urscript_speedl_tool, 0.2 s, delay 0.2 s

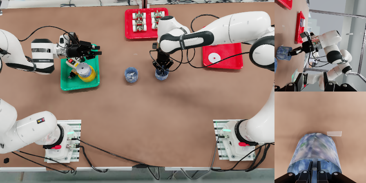R 134 998 456, 2 90 -44, 100 1 6, 11. L -242 811 509, 100 0 0, 0 -99 13, 43. Camera 1051, -3 95 31, 100 3 0

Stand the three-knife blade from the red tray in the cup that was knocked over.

speedl(in_tool([0.002, -0.002, 0.000, 0.00, 0.00, 0.00]), a=5) # right
rq_move(255) # right
speedl(in_tool([0.000, 0.000, 0.000, 0.00, 0.00, -0.01]), a=5) # left
rq_move(134) # left
